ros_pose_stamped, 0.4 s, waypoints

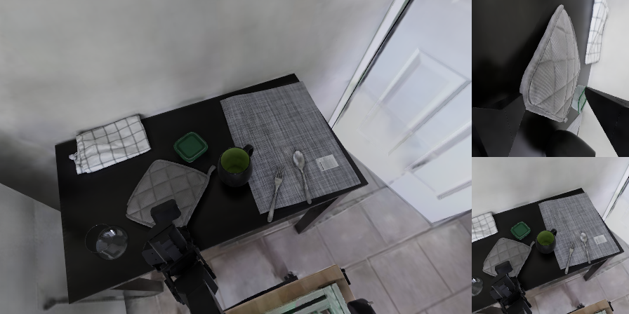R 377 98 55, 77 9 -63, 63 8 78, 74. Camera 150 0 768, 44 -15 -89, -33 -94 0
pose: {position: {x: 0.3771, y: 0.0980, z: 0.0552}, orientation: {x: 0.597, y: 0.677, z: 0.320, w: 0.287}}
gripper: {position: 0.0738}

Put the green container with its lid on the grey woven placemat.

pose: {position: {x: 0.3659, y: 0.0965, z: 0.0480}, orientation: {x: 0.613, y: 0.698, z: 0.275, w: 0.248}}
gripper: {position: 0.0860}
